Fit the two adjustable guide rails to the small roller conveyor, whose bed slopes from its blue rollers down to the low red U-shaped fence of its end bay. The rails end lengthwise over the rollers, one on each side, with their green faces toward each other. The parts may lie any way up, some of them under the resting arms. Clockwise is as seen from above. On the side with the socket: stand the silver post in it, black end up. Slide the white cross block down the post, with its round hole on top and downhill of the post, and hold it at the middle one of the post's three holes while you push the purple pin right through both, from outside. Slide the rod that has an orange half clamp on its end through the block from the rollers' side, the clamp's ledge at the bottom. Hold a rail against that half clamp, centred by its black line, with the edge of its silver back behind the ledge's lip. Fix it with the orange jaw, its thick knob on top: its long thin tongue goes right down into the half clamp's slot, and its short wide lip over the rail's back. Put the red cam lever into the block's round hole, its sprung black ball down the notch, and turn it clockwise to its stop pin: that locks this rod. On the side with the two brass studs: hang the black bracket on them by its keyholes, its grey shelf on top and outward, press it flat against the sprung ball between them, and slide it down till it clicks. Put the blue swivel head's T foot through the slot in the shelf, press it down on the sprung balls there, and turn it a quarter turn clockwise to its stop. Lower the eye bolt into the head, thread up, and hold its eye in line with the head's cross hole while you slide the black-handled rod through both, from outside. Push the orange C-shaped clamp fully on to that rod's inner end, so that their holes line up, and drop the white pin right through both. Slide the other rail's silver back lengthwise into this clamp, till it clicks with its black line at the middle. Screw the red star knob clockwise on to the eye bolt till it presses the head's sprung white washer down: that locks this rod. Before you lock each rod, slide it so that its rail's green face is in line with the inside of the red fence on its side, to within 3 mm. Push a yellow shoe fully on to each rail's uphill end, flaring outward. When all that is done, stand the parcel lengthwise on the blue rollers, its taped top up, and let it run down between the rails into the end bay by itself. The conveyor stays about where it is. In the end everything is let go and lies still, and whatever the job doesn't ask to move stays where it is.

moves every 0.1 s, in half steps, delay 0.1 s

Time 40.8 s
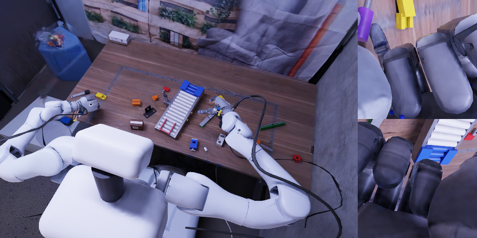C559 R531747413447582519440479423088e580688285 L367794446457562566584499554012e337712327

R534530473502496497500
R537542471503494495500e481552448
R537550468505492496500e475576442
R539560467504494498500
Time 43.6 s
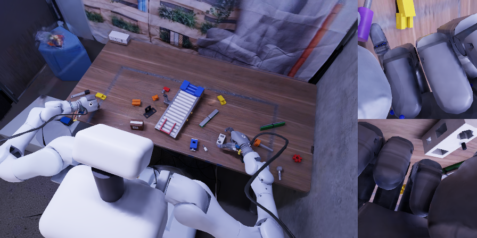C559 R558794394455587522456500410088e567716267 L367794446457562566584499554012e337712327

hold
R498514503500496500491
R496524507500494500491
R496528507500496500492
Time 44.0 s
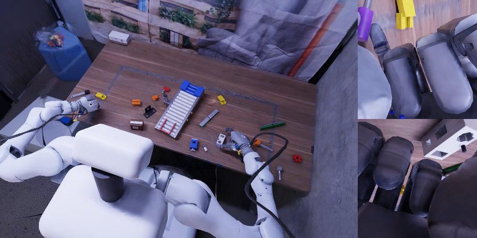C559 R558795394455587522457501410086e567717267 L367794446457562566584499554012e337712327

R494528506
R494524506
R495520504
R496512502
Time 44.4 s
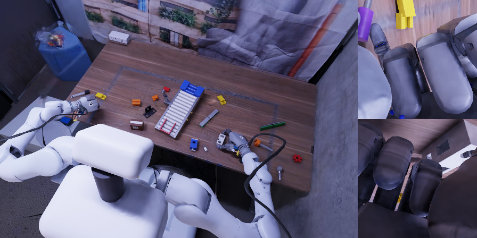C559 R557801395455587521458500409076e565721270 L367794446457562566584499554012e337712327

R497510501
R499506502
hold
R500500500502500501460
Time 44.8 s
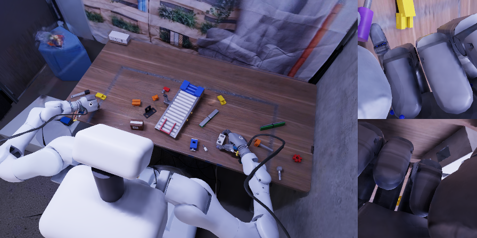C559 R557803395455587521458500409076e565722271 L367794446457562566584499554012e337712327

R500500500502500501460
R500502500500500500460
R498500499500500500460
R498500499500500500460
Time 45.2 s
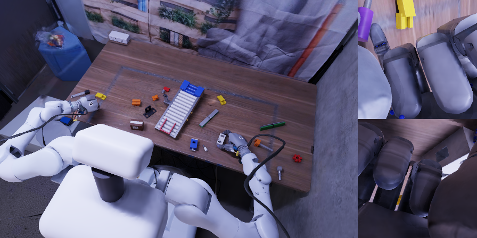C559 R557802395455586522458501409059e565722271 L367794446457562566584499554012e337712327

R500498500
R500494500
R500488500
R500482500
R502476501
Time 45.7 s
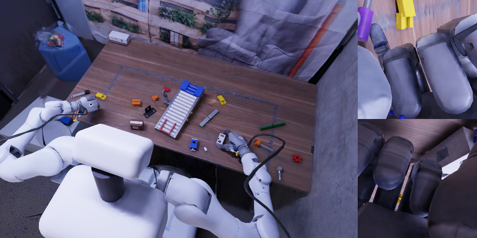C559 R556801395454586522459501409059e565721271 L367794446457562566584499554012e337712327

R502472501
R500468500
R501466498
R501478498
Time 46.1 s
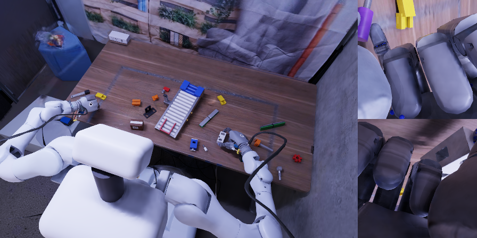C559 R556796395454586522458501409059e566719269 L367794446457562566584499554012e337712327

R501492498
hold
hold
hold
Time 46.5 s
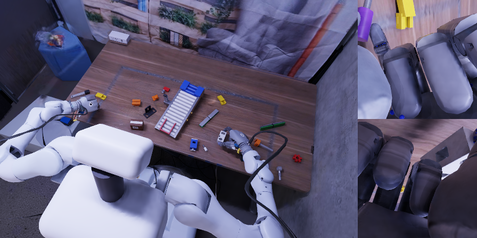C559 R556794395455586522459501409059e567717268 L367794446457562566584499554012e337711327

hold
R484494512 L518484501499502493491
R467488522501502498490 L535470504499502486491
R447480532 L549454507499502481491
R439478534503500499490 L552448509500502479491
R449482529 L543456509501502482491
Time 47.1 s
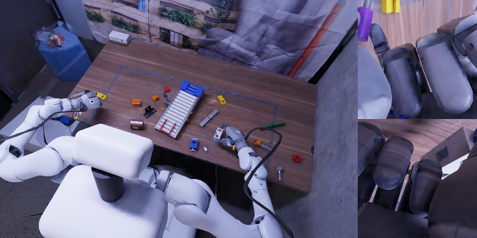C559 R552792399456587522457501410059e566718268 L373789446463566566584493554012e337711328

R449480529504502498490 L542458508499500481491
R444480533 L550452505498500478491
R433476538504500498490 L554446510501502478491
R458484525 L532466509501502487491
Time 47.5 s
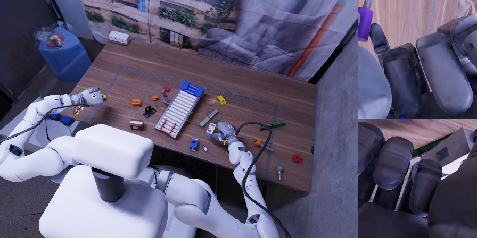C559 R541788405458588524455504411059e565722270 L384779447475572565582480553012e338712328

R457482524 L533468507499500486491
R451482530501502498490 L544458507498500480491
R434474538504502498490 L552446509499502477491
R456482525 L530466508501502487491
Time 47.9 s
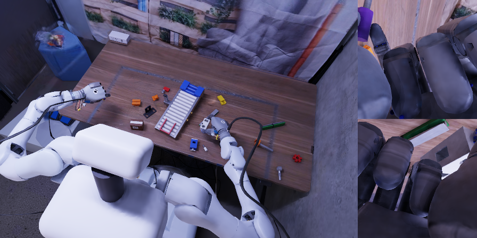C559 R532785411460588526454505411059e563726273 L392772448485575564580471553012e338713330

R456482525 L533468507501500487491
R452482532503502499490 L547458506498500480491
R434474538505502499490 L555450508498500476491
R455484523 L533470507499500486491
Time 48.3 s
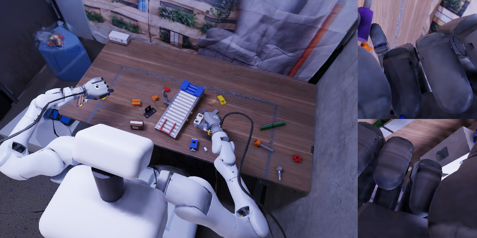C559 R525782416461588527453507412059e561730277 L399765449493577563576463553012e339714332

R454482524 L533470507499500486491
R450480531502502497490 L546460508497500477491
R434472538 L553452512496502475491
R428474537504500500490 L550454513496500475491
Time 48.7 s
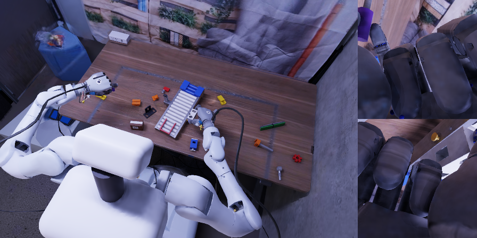C559 R515779422464588529452509413059e557736285 L409756450506578562570452554012e340716334

R431474541505502499490 L549454514496500475491
R433476538 L548458513496500475491
R431474537503500499490 L545460514496498475491
R433474540504502498490 L545460514494498474491
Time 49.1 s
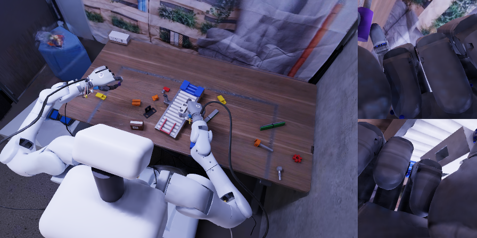C559 R503774429465588532450512414059e551741294 L419747452520578559560443555012e342719338

R433476538 L543462513494498474491e511512518
R431478537501500498490 L539464516494498474491
R434476538502502497490 L539466516493498475491
R435476537 L538466515493498475491
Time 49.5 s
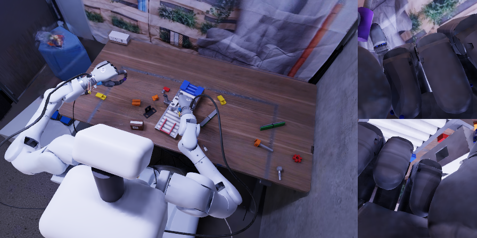C559 R491770436468588534449514415059e543744306 L427739455534576556548435559012e345722341

R436478535504500498490 L540466518493498473491
R439478539 L541464521490498469491
R450484527504500498490 L530474517492498477491
R469510519 L527476518492498474491
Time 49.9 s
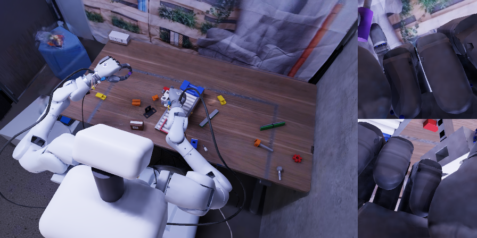C559 R480766443469588536448516416059e536745316 L435733458547572552535431563012e349726344

R477536517e479502513 L531472522488496468491
R481532510e487500511 L533474528486496464491
R489512503 L530476529484496463491
R498496503 L524480530483494465491
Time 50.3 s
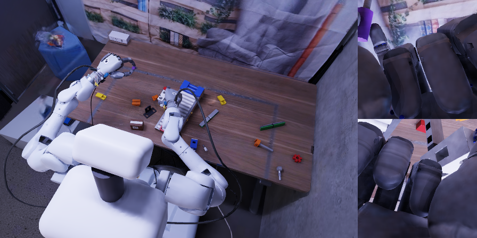C559 R476770445470588536448517416059e532746319 L439728461559565548521431569012e353730347

L522484531480494466491
L520486530480496466491
L519488531479494468491
L519490531477494468491
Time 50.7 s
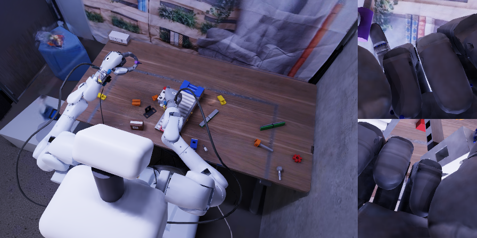C559 R476770446470588536448517416059e532746319 L444724468573554541500439579012e361737349

L521490528477494468491
L521492528476494470491
L521494528475494472491
L520494530475494472491
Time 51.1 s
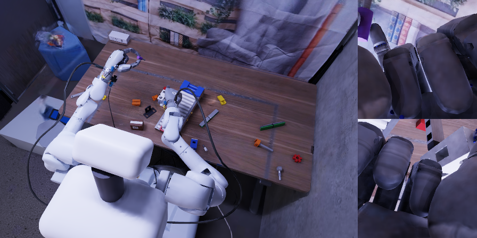C559 R476770446470588537448517416059e532746319 L446723473581545537486454587012e368741350

L520494530474494473491
L521498528471494474491
L519498527470492476491
L517500526469494478491
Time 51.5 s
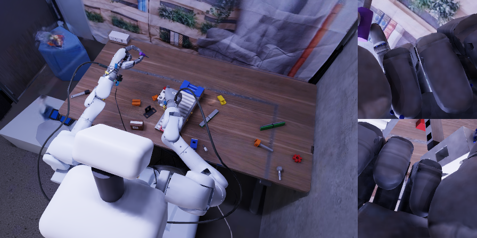C559 R476770446470588537448517416059e532746319 L449723480587536533474478594012e376745350

L517498526469494478491
L516500528468494479491
L517502526467496481491
L517504523466496483491
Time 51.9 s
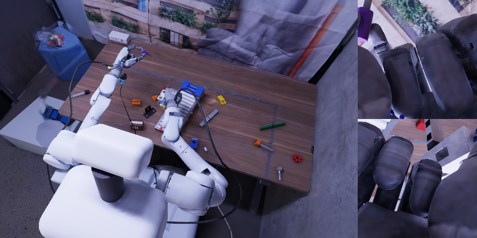C559 R476770446470588537448517416059e532746319 L452725486591530529468506595012e383748351

L517504523468496484491
L517504519467496486491
L518506517465496485491
L519508511467498486491
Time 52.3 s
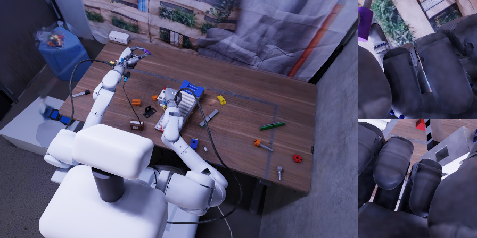C559 R476770446470588537448517416059e532746319 L455729490593528524467533589012e389748356

L519508506472498489491
L514504503480498491491
L511502501486498492491
L508504502487498495491e507494516
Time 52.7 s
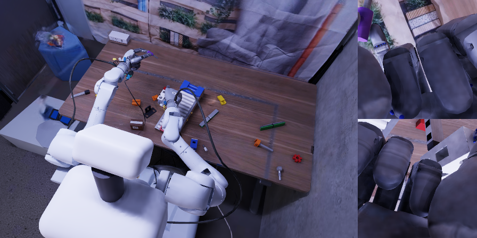C559 R476770446470588537448517416059e532746319 L458732490595525520469551580012e394747361

L509506500487500495491e505494515
L509506500487500495491
L510508499487500495491
L507506499490500497491
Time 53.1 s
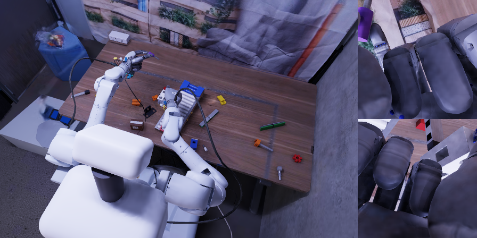C559 R476770446470588537448517416059e532746319 L459734490595524518471559575012e395746363

hold
hold
hold
hold
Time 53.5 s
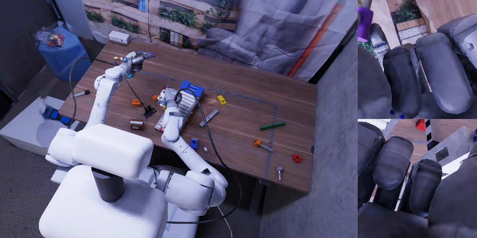C559 R476770446470588537448517416059e532746319 L460734490596524517471562573012e397746364

hold
L512514495484500496491
L521530487468500491491
L529534482465500489491
L529532482465502489491
L525526484473502491491
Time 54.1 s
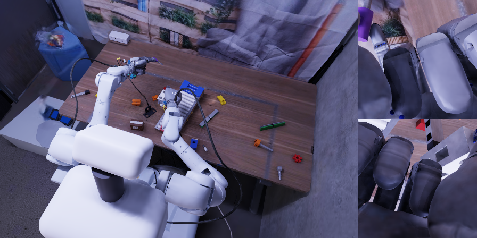C559 R476770446470588537448517416059e532746319 L464741487597521512476577558012e402744367

L518514489481500494491
L513512489486500497491
L512514491486502497491
L509524489483500497491
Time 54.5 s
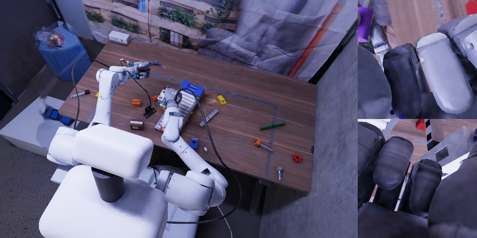C559 R476770446470588537448517416059e532746319 L469745483598517507481586547012e405742371

L502534488479500500491
L509540480475502500491
L513544477473502499491
L517546475473502499491
